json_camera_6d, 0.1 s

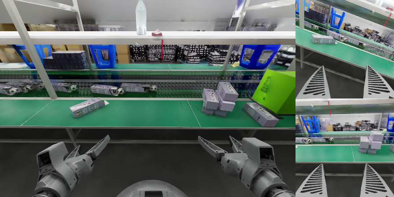R 281 170 499, -2 -20 98, 100 0 2, 119. L -227 187 501, 0 -17 99, 94 -34 -6, 119. Base. Camera 577, 0 -85 -52
{"right": {"position": [0.281, 0.170, 0.499], "rotation": [0.005, -0.980, -0.200, 1.000, 0.000, 0.025], "gripper": 0.119}, "left": {"position": [-0.227, 0.187, 0.501], "rotation": [-0.350, -0.923, -0.160, 0.937, -0.344, -0.062], "gripper": 0.119}, "base": [0.000, 0.000, 0.000]}

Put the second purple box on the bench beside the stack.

{"right": {"position": [0.281, 0.170, 0.499], "rotation": [0.005, -0.980, -0.199, 1.000, 0.000, 0.025], "gripper": 0.119}, "left": {"position": [-0.227, 0.187, 0.501], "rotation": [-0.350, -0.923, -0.159, 0.937, -0.344, -0.063], "gripper": 0.119}, "base": [0.010, 0.000, -0.002]}
